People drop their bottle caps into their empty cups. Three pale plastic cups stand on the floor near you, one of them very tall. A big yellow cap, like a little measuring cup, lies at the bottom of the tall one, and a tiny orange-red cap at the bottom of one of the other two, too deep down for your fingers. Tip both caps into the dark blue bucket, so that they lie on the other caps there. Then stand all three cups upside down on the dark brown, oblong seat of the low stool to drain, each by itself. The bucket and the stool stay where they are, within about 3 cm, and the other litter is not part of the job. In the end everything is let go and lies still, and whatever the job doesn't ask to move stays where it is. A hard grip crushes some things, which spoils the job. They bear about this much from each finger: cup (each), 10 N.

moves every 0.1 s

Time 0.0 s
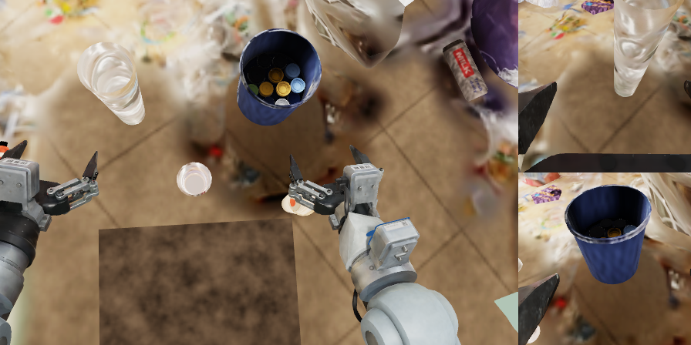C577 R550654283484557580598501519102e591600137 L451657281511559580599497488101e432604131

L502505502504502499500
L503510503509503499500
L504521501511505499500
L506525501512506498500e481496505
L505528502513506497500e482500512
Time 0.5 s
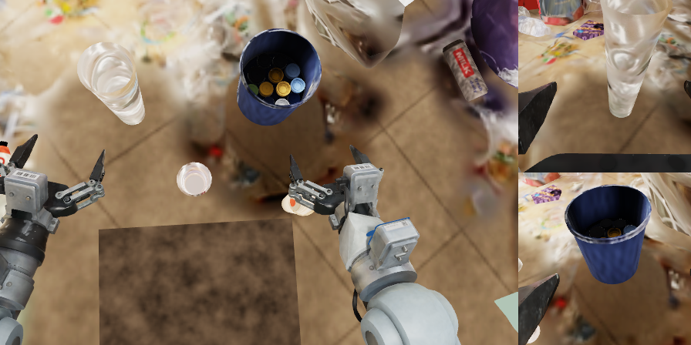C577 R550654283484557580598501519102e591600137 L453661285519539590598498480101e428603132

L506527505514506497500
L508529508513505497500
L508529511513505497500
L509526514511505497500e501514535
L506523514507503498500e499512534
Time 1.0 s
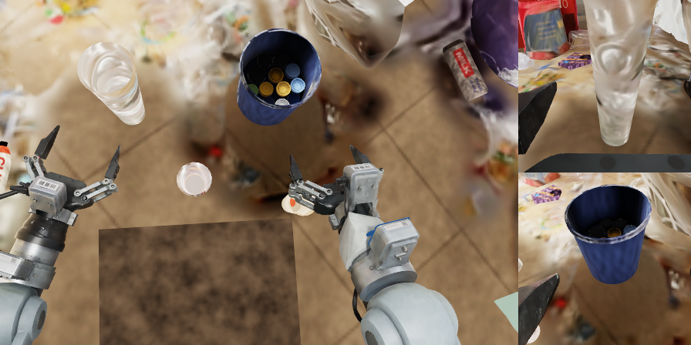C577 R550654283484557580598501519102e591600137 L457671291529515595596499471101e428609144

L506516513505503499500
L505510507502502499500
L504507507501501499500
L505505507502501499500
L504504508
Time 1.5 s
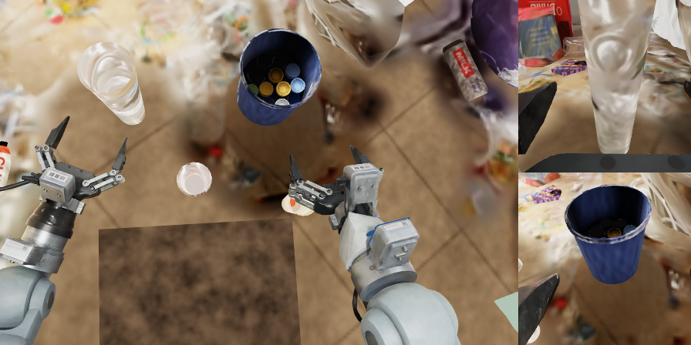C577 R550654283484557580598501519102e591600137 L459675295532510594595500468101e429612153

L503504507501500499500
L504503507502500499500
L505503507e497502513
L504504506501501500500e495501513
L503502504
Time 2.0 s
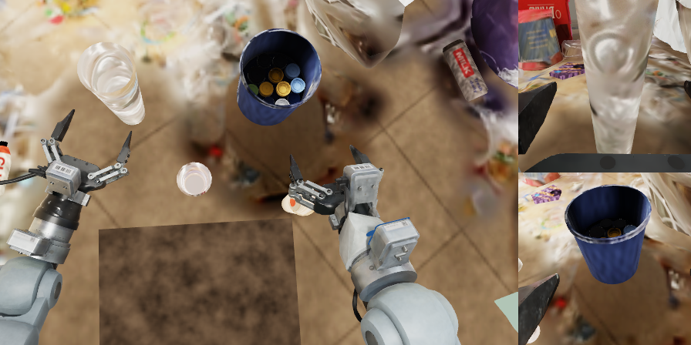C577 R550654283484557580598501519102e591600137 L461676298532507595595500468101e429613158

L501502502
hold
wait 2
L506501513501501500495
L510503527501501499495
L507502521501500499495
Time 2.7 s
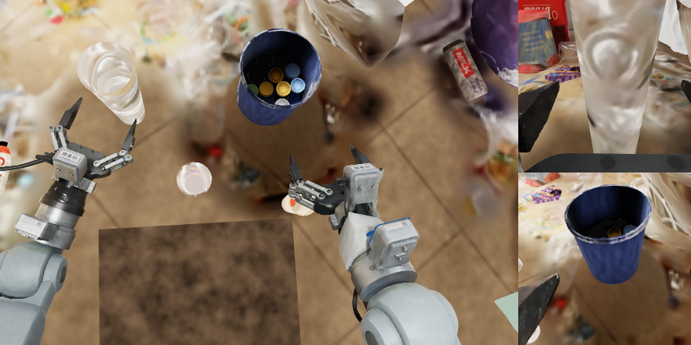C577 R550654283484557580598501519102e591600137 L463677305533505594594500467097e431614165

L505503517500499500495
L506507517499500500495
L508502521501500500495
L504501513501500500495
L504503508499500500495e497499512
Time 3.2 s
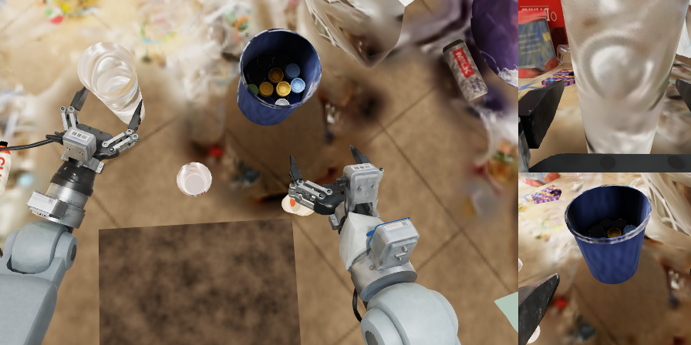C577 R550654283484557580598501519102e591600137 L465678312533505594595499467090e434615173

L504503509499500500495e496499512
L504501510
L503501509
L502502507
L503501507
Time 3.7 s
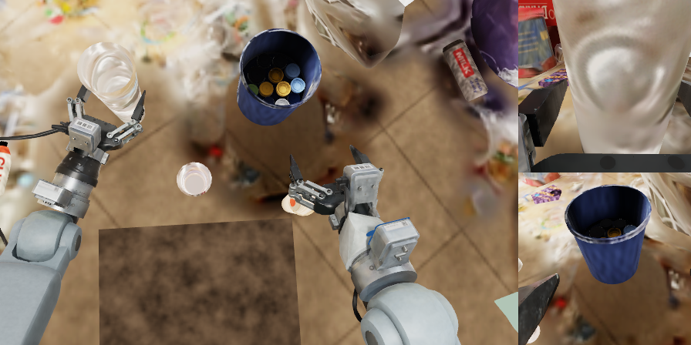C577 R550654283484557580598501519102e591600137 L466679317533506594595499467087e433615178

L503501507
L503501507
L502501504
hold
hold
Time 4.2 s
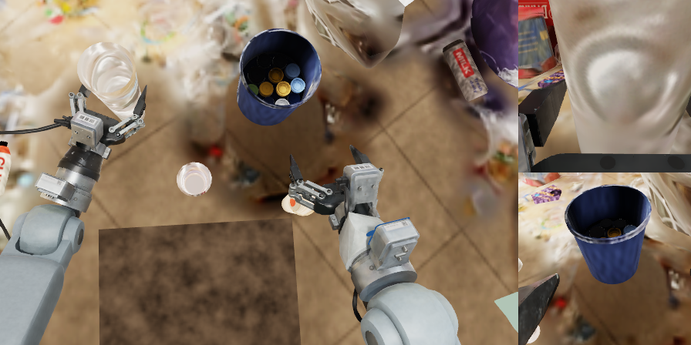C577 R550654283484557580598501519102e591600137 L467679319532506594595499468087e434615180

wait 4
L500500500500500501495
L500500500500500500495
L499499501500500500495
L499500500500500500495
L499500500500500500495
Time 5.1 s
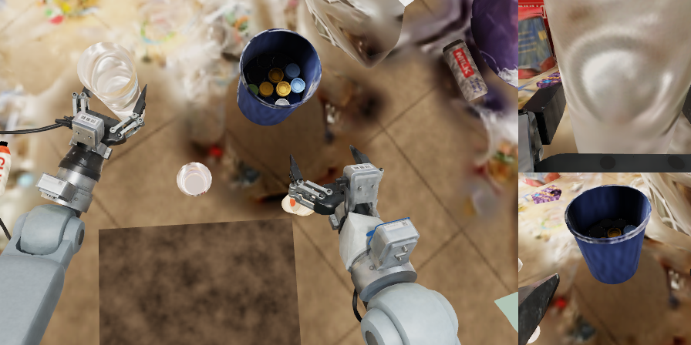C577 R550654283484557580598501519102e591600137 L467680319533506594594500467080e434615180

L499500500500500500495
L500500500500500500495
L500500500500500500495
hold
hold
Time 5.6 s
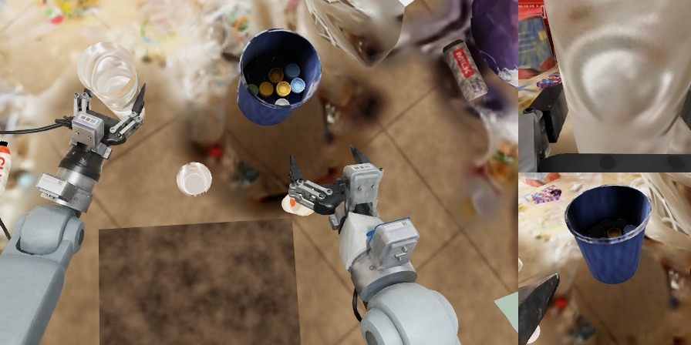C577 R550654283484557580598501519102e591600137 L467680319533506594594500467075e434615179

hold
L500486501500501501500
L500473501
L506456506503502506500
L514450509504504510500
L511464507503503505500
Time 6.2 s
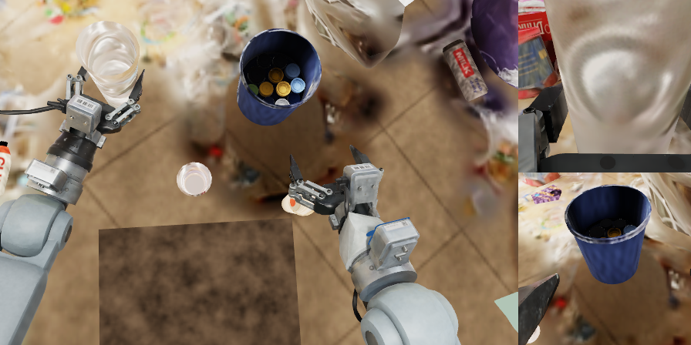C577 R550654283484557580598501519102e591600137 L469665321535508593593509464075e428614174

L506484502
L502501498
L501501499
hold
hold
L508500504502501505500
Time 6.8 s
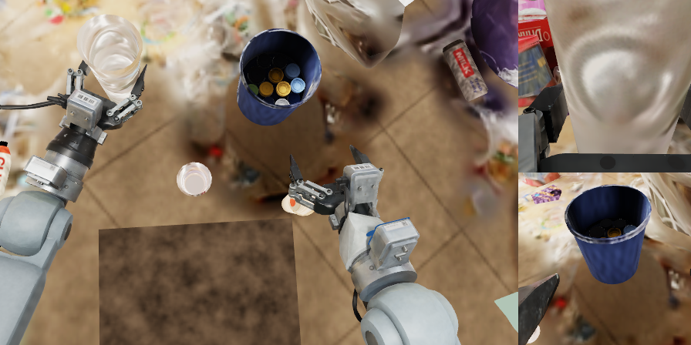C577 R550654283484557580598501519102e591600137 L470663322536508593592511463075e427614174

L514499509504502511500
L521497515506503514500
L524496517507504516500
L526497517507504517500
L525497518507504518500e499496526
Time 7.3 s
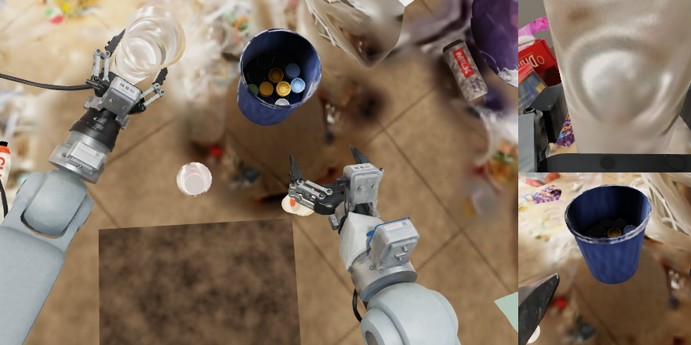C577 R550654283484557580598501519102e591600137 L481662329539510592583540461075e429614182

L526497517507504517500e499495527
L525497517508505517500
L525498516508504517500
L524498517508504517500
L525497516508505517500
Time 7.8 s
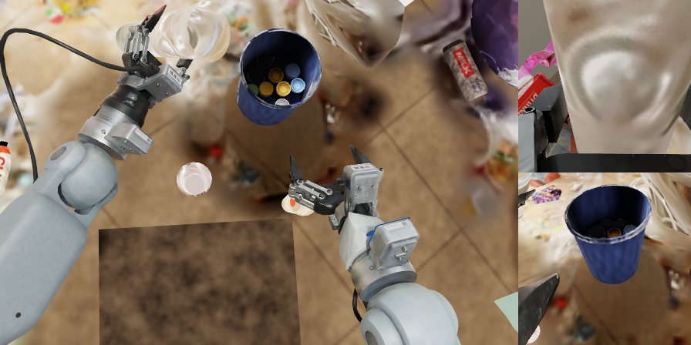C577 R550654283484557580598501519102e591600137 L494661337543511590562569462075e430612195

L522497517508504517500
L522497516508504517500e503491528
L523497515509505517500e503490529
L522496514509506518500
L520497514509505517500
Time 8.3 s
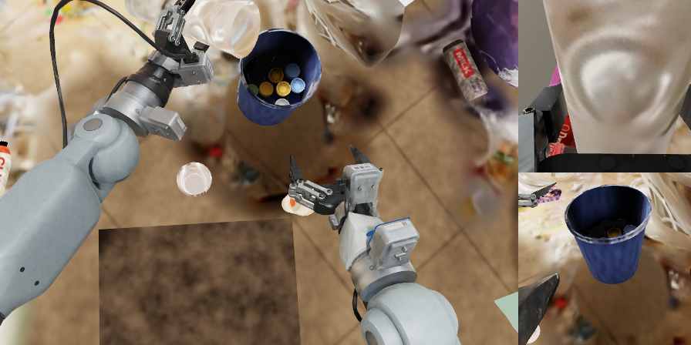C577 R550654283484557580598501519102e591600137 L504660345547513587533589469075e432608207

L519495512510505516500
L518496511510506516500
L514496509510506516500
L512494508510506515500
L511492505510507515500e496488519
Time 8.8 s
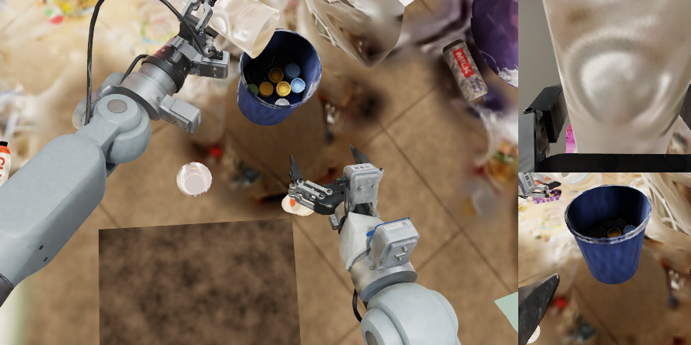C577 R550654283484557580598501519102e591600137 L512657349552513584503599483075e434604216

L511490504511507515500e494487519
L512486503513507515500
L514485502513507514500
L513484500512507513500
L513482500513507513500
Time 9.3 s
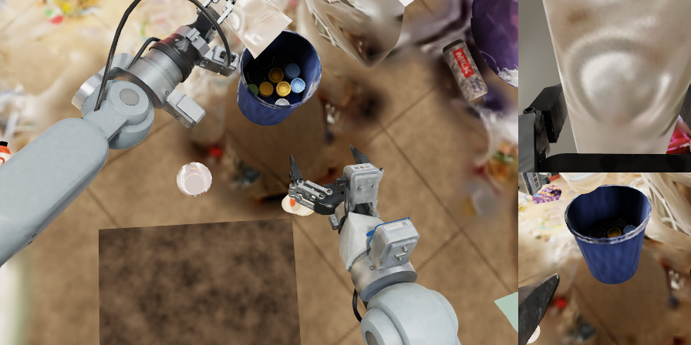C577 R550654283484557580598501519102e591600137 L519651350559511580475597505075e431598223

L514483498514507513500
L515484496514507512500
L515486494514506512500
L516486493514506512500
L517488490513506510500
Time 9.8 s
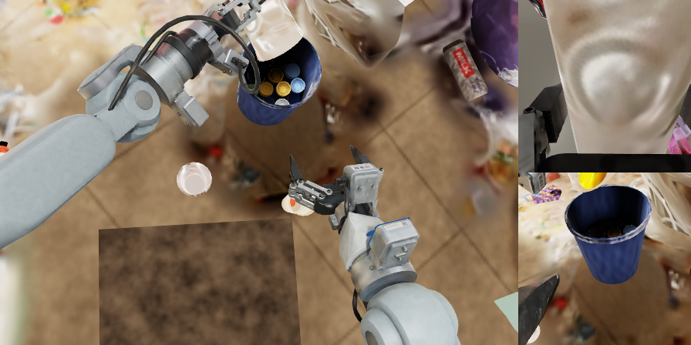C577 R550654283484557580598501519102e591600137 L526645347566507575456584531075e429595226

L514490490512505508500
L512493491510504507500
L506495496505502504500
L504495497504502503500
L504495496505502503500
